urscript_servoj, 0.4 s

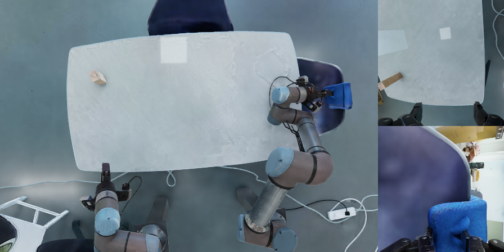R joints 70 -37 93 -183 -152 139, 633 -644 800, -5 -92 -38, 1 -38 93, 40. L joints 74 -123 126 -115 -71 -91, 396 424 1052, 43 22 -88, -90 23 -38, 75. Camera 546 82 2284, 0 -2 -100, -10 -99 2
servoj([1.2230, -0.6383, 1.6243, -3.1922, -2.6561, 2.4344]) # right
rq_move(138) # right
servoj([1.2992, -2.1397, 2.1988, -2.0108, -1.2429, -1.5804]) # left
rq_move(37) # left

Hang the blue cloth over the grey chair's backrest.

servoj([1.2220, -0.6393, 1.6228, -3.1897, -2.6576, 2.4363]) # right
rq_move(236) # right
rq_move(36) # left
